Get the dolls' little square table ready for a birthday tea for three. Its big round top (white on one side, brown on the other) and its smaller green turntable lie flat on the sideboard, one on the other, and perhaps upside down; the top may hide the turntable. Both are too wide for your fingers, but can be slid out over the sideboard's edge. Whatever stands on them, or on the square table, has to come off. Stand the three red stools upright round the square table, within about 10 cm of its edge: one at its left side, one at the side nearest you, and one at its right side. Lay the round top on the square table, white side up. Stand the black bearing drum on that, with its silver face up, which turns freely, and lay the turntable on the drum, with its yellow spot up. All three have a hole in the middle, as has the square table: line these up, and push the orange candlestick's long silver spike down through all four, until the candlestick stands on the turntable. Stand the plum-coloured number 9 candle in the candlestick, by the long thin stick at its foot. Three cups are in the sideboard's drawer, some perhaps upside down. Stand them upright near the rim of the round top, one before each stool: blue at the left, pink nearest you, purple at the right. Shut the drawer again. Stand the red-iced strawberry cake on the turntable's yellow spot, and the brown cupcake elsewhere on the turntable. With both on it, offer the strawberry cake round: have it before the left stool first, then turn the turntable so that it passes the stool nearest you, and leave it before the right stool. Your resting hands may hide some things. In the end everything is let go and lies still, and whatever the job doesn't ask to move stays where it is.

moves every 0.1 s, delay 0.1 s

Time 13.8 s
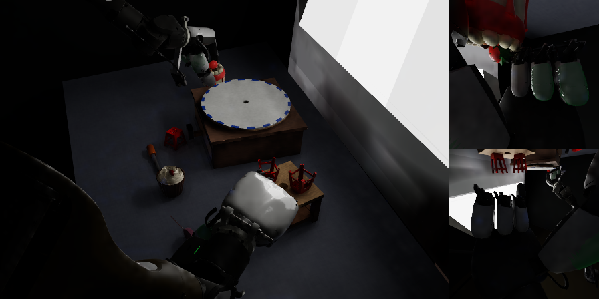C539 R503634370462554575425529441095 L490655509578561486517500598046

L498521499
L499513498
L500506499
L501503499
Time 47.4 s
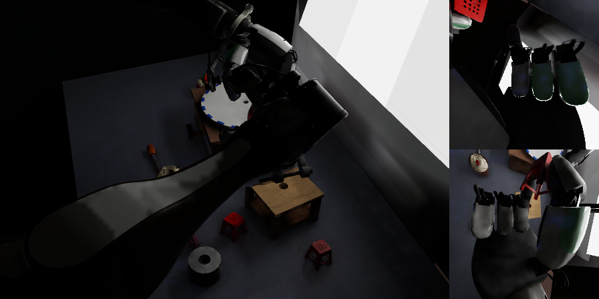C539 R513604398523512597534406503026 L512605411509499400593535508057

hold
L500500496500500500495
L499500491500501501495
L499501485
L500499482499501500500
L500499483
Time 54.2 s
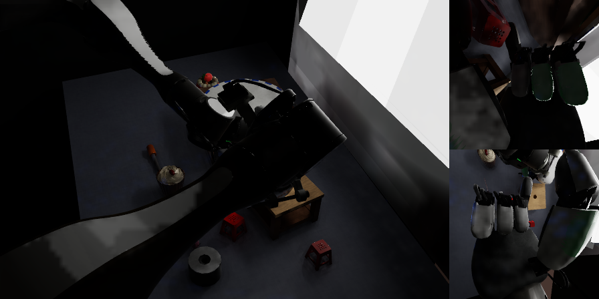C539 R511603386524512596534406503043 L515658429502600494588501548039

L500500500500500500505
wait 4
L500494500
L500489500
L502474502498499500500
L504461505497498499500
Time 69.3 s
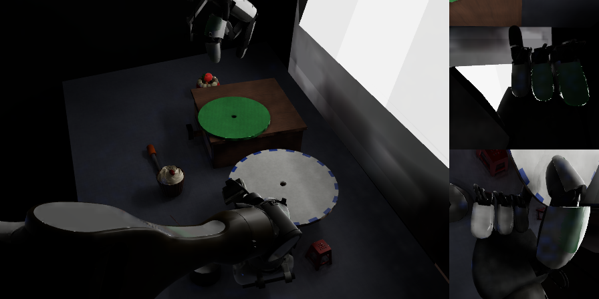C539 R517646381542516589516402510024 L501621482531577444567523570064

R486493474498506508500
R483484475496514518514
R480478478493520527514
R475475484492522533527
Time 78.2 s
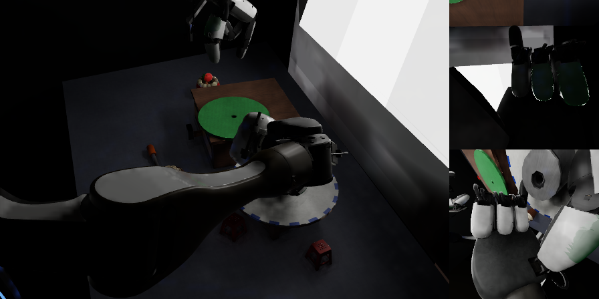C539 R525637401523596514557498418070 L500620480529578444572520566064

R501473492500501501500 L473498490513524493500
R505471477499503501500 L469501487518531492500
R509472464498505501500 L468505486522535492500
R513479446497508503500 L470509486524536493500
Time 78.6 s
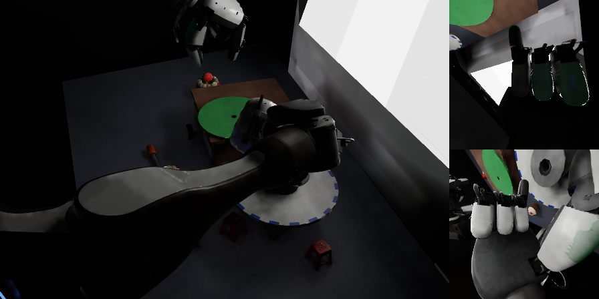C539 R526627395521597511554498416070 L491620474516588456595499531064

R516485435497510503500 L471512486525535494500
R517493429497511504500 L473515485525535494500
R517499427497512504500 L474516484526535495500
R515506428496512505500 L475519485526535495500
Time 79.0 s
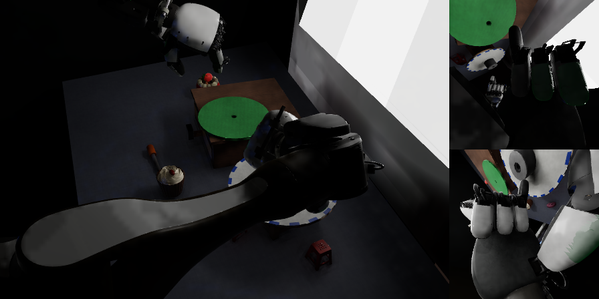C539 R531624368516599505542498409070 L482625466511599490595487470064

R515511427496512506500 L476521485525536496500
R514514434496510505500 L478524485523536495500
R513515440496509504500 L480525485521536495500
R509511456497507503500 L482530485516533494495
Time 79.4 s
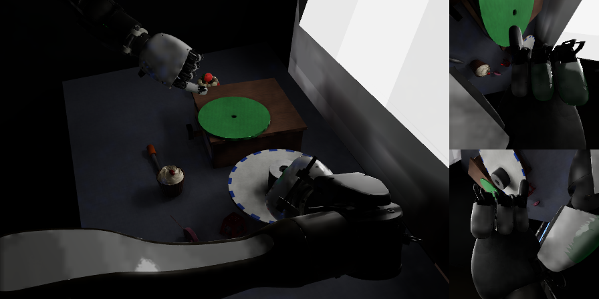C539 R536628347511599499532496405070 L477631460522597513570494429064

R505508471498505502500 L486532487515534492495
R502503486 L490538490509529493500
R500501495 L496539492505526492500
L499534495502517494500
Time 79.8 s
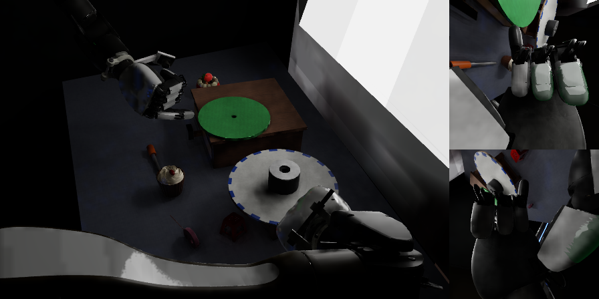C539 R537630340509600497528495404070 L475641456544588516534501406061

L501528497500510496500
L500516497499505499500
L499508498
L500502499
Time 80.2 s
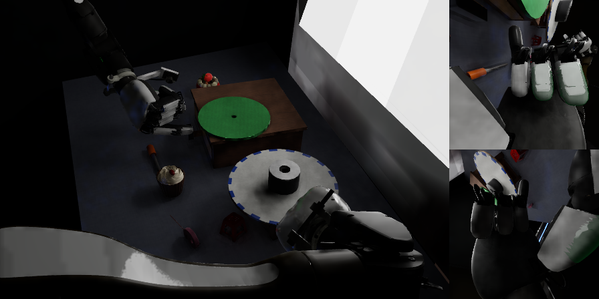C539 R537630340509600497528495404070 L476647455549586512525500403061

hold
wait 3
L501504500500500500492
L502507501500500500492
L503512501500500500493
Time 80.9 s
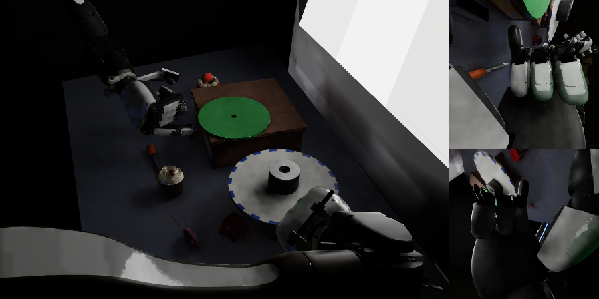C539 R537630340509600497528495404070 L476648456549587512525500403055

L504514500
L504514500
L503512500
L503510500
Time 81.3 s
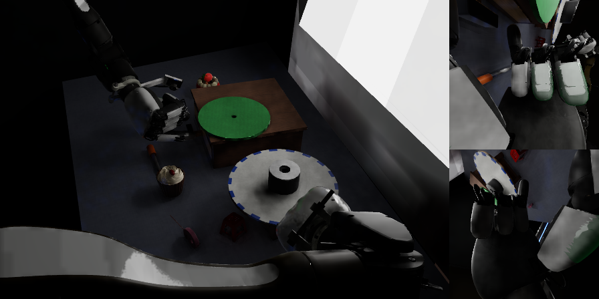C539 R537630340509600497528495404070 L478653456549586512525500403053

L503509500
L502508500
L502507500
L501506500
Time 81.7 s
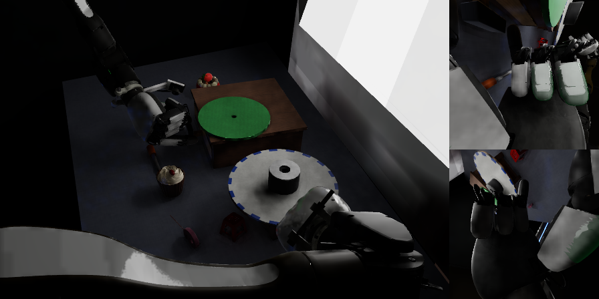C539 R537630340509600497528495404070 L479656456549586512525500403053

L502505500
L501504500
hold
L500501500500500500460
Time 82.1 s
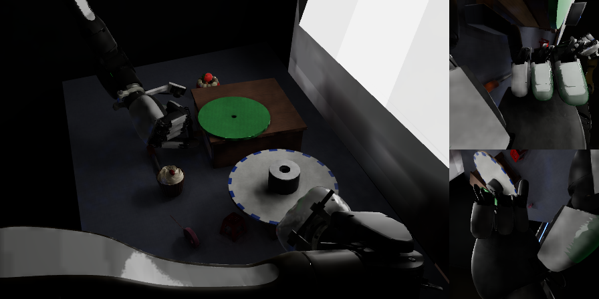C539 R537630340509600497528495404070 L479657456549587512525500403046

L500500501500500500460
L500500501500499500472
L500499500500500500485
L500499499500500500485
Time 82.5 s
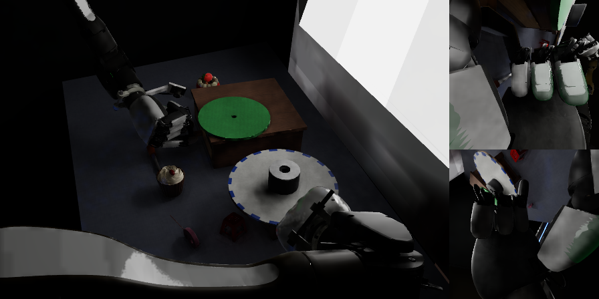C539 R537630340509600497528495404070 L479657457548587513525500403029

L500499500500500500485
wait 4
L497500499
L495499498
L490499496
L486500495
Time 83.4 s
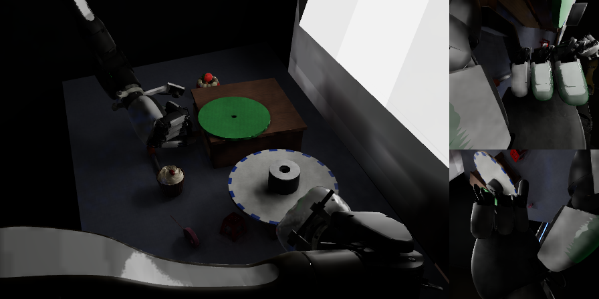C539 R537630340509600497528495404070 L477657456548587513526501403029

L480500494
L475500492
L471500491
L472500491
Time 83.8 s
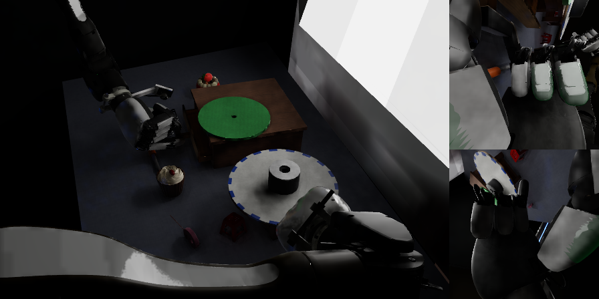C539 R537630340509600497528495404070 L468657454549586514526501403029

L480500493
L483500494
L484499495
L484500495
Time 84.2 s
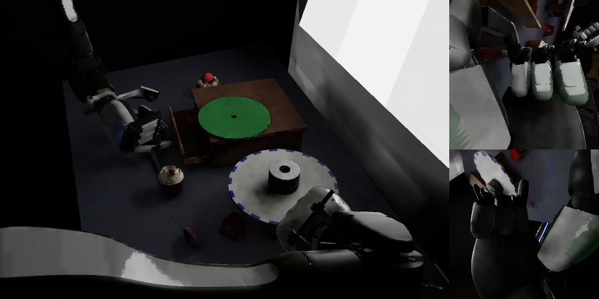C539 R537630340509600497528495404070 L462657452549586514526501403029

L488500496
L490500496
L491499497
L491499497
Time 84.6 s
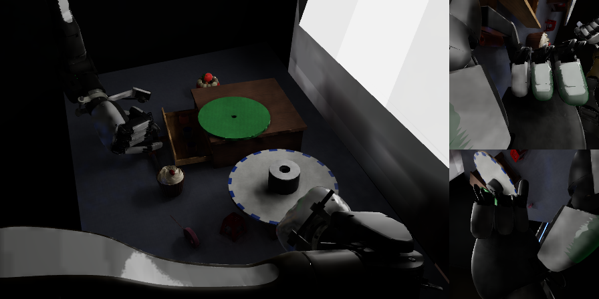C539 R537630340509600497528495404070 L458657451548586514526501403029

L491499497
L492499497
L493499497
L496499498499500500525
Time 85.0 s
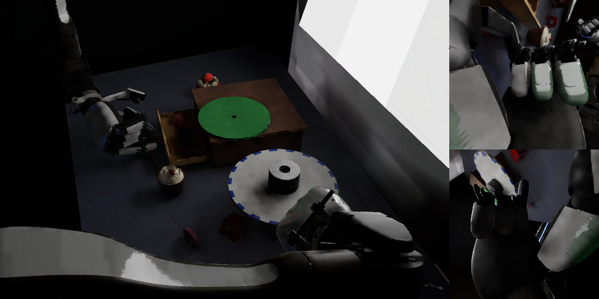C539 R537630340509600497528495404070 L456657451548587513526501403029

L498499499499500500525
L498499499499500500516
L499501501501500500511
L500501502501500500508
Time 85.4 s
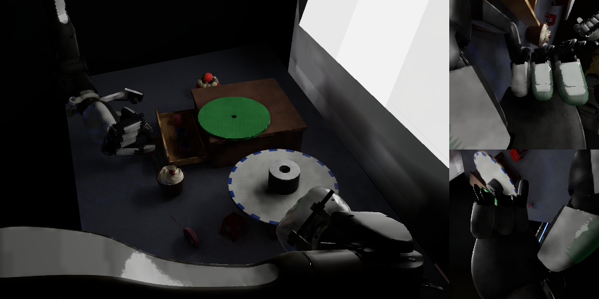C539 R537630340509600497528495404070 L455657450549587512525499403041

L500501502500500500506
L500500502500500500505
hold
hold
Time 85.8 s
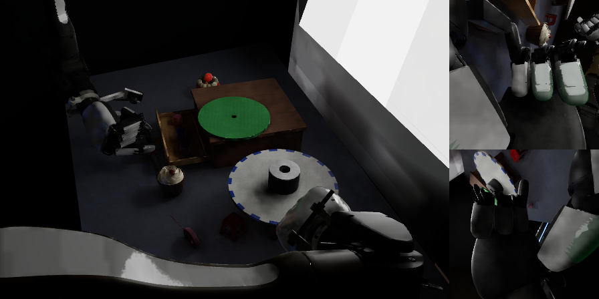C539 R537630340509600497528495404070 L455657450548587512526499403043

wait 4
L499496499
L497491499
L498481499500500502500
L499474499499500503500
L508469501498500506507
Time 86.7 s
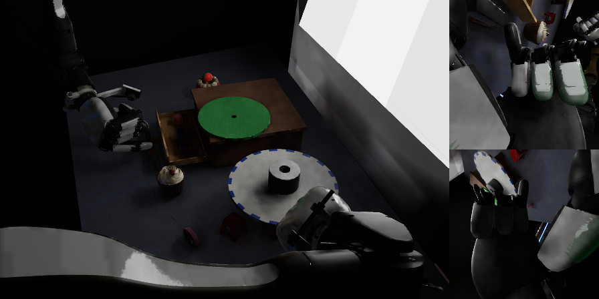C539 R537630340509600497528495404070 L453652449542590509526498403043

L516468502497499510507
L526470508499499509510
L531474513500498508509
L534483514499497508512
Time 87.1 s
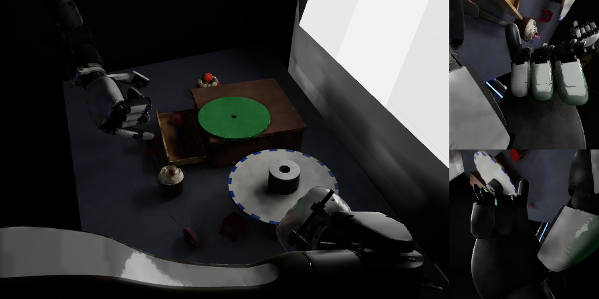C539 R537630340509600497528495404070 L458645449521598504528498404049

L535489513499497507510
L528492508500499502508
L524497504499499501507
L517503502497499505506
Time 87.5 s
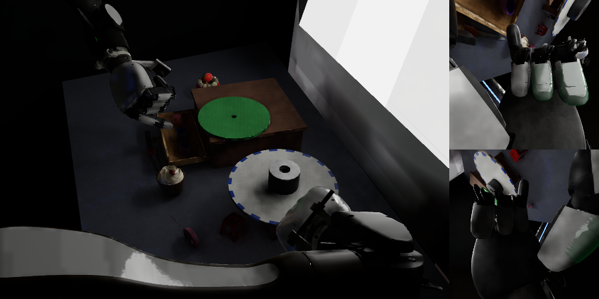C539 R537630340509600497528495404070 L466644454510599503532500405054

L517503500498500504505
L516502500498500502500
L513502499498500502500
L508502498
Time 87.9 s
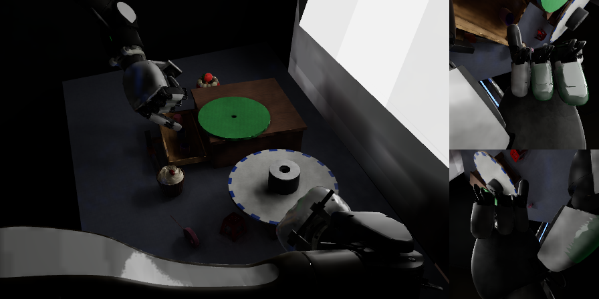C539 R537630340509600497528495404070 L471645455505600501533500406055

L508501498499500501500
L508502498498499503500
L509503499499500503500
L509502499
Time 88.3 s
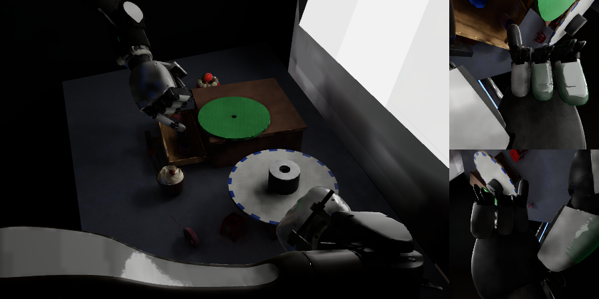C539 R537630340509600497528495404070 L472646456500600500534500406055

L506501497
L503500497
L501500497
L501500498
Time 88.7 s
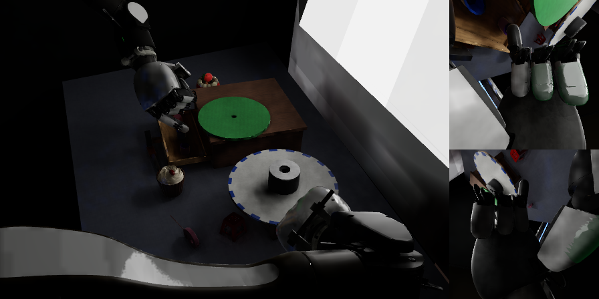C539 R537630340509600497528495404070 L473647455500600500534500406055

L501500498
L501500498
L501500498
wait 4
L500502501500499500485
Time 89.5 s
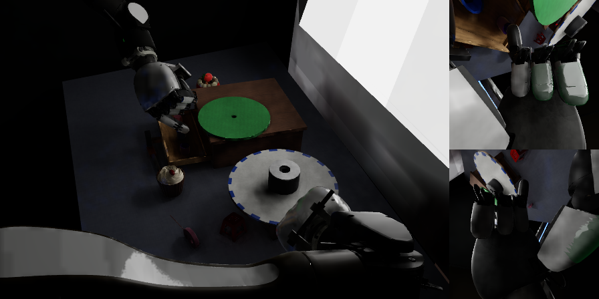C539 R537630340509600497528495404070 L474646455501600500533500406055

L501504501500499501485
L500510501500500501475
L501514501500500500480
L498512500500500501489
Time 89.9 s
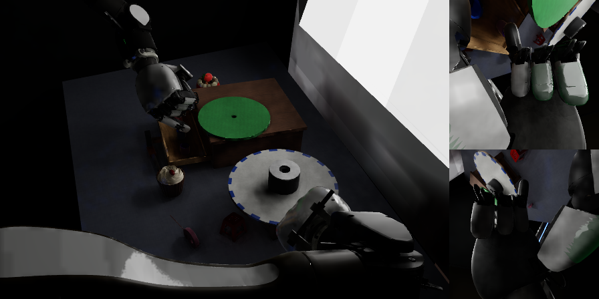C539 R537630340509600497528495404070 L475649455502600500534499406032

L498512500
L499511501
L498511501
L498511500
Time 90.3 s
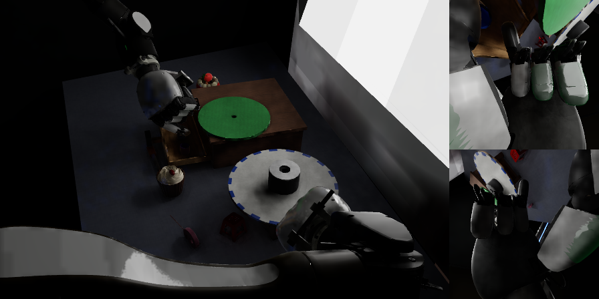C539 R537630340509600497528495404070 L475652455502600500533499406029

L498509500
L498509500
L499509500
L498507500
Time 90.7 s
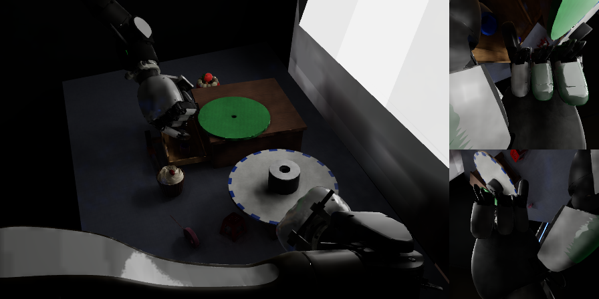C539 R537630340509600497528495404070 L475655455501600500533500406029

L498504500
L499502500
L499501501500500501481
L499501500500500501481
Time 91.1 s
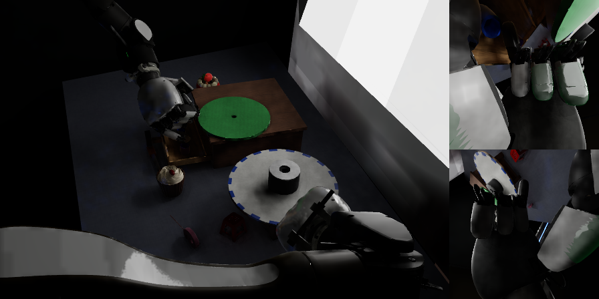C539 R537630340509600497528495404070 L475656455501600500534500406021

L500500500500500500488
L500500500500500500494
L499500500500500500494
L500500500500500500494
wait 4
L500495500
L500490499
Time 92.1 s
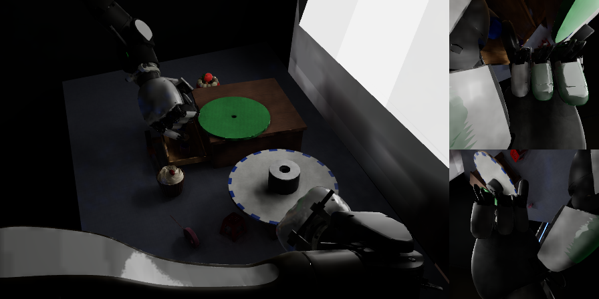C539 R537630340509600497528495404070 L474656455500600500534500406019

L502478495499501499490
L506468491497502498490
L514461478495506495490
L520458466494510493490
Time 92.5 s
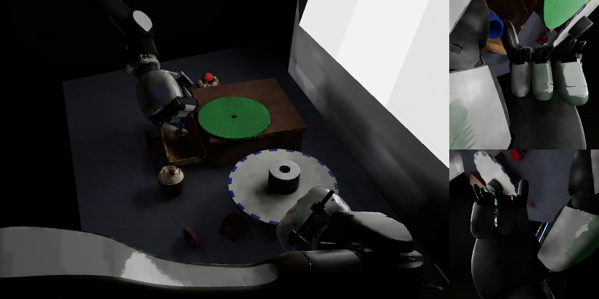C539 R537630340509600497528495404070 L475647451500600497530497405019

L531461456493513493490
L541465452494514493490
L554475452497513494490
L562483454500512496490
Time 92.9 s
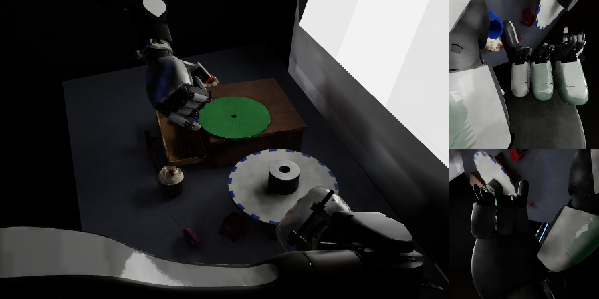C539 R537630340509600497528495404070 L488635436504599491515490402019

L566492458503509499490
L569497459505506501490
L558504464505503501490
L546509467504502501490
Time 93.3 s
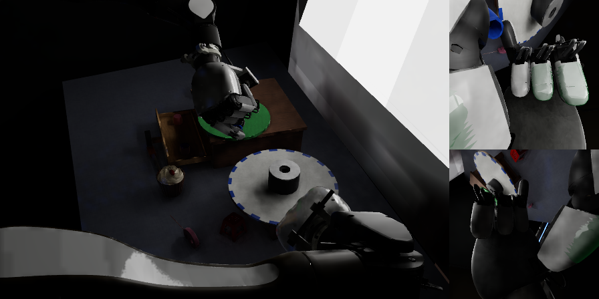C539 R537630340509600497528495404070 L512634426502600497510497401019

L525515477502502502490
L513518486
L503515493
L500510498
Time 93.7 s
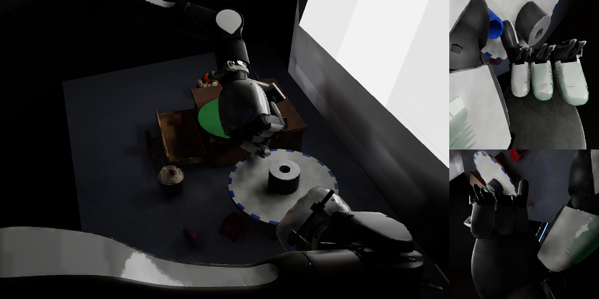C539 R537630340509600497528495404070 L518640421501600499508499400019

L500504499
hold
L501500499500500500517
L501500500500500500517
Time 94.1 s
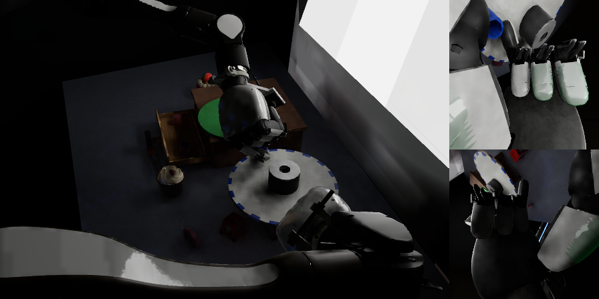C539 R537630340509600497528495404070 L518641421500600499508499400019

L500500500500500500511
L500500500500500500507
L500500500500500500506
L500500500500500500505
